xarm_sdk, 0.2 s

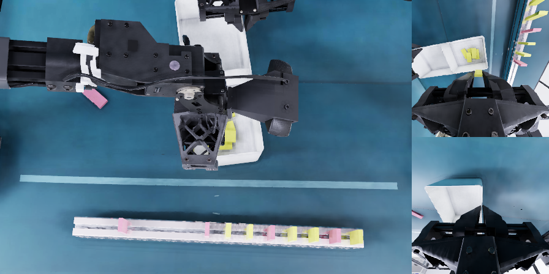R 246 -49 65, 0 -1 -100, 12 -99 1, 2. L 34 12 144, 1 -8 -100, -100 3 -1, 19. Camera -167 6 798, 27 1 -96, 1 -100 -1
right.set_servo_cartesian([245.8, -49.3, 65.3, 179.4, 0.0, 6.9])
right.set_gripper_position(27)
left.set_servo_cartesian([33.6, 12.2, 144.4, -179.5, -4.7, -91.9])
left.set_gripper_position(235)

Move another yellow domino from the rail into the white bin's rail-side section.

right.set_servo_cartesian([244.6, -49.4, 62.5, 179.0, 0.3, 6.6])
right.set_gripper_position(0)
left.set_servo_cartesian([80.4, 2.7, 118.1, -180.0, -0.8, -91.2])
left.set_gripper_position(0)
